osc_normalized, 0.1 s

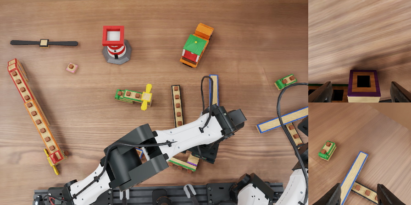R 185 -438 222, 53 -55 -64, -72 -69 0, 37. L 126 -117 32, -24 10 -97, -38 -93 0, 61. Camera 27 25 885, 31 -2 -95, -3 -100 1

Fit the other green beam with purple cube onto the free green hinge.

[0.000, 0.000, 0.000, 0.000, 0.000, 0.000, 0.22, 0.000, 0.000, 0.000, 0.000, 0.000, 0.000, -0.30]
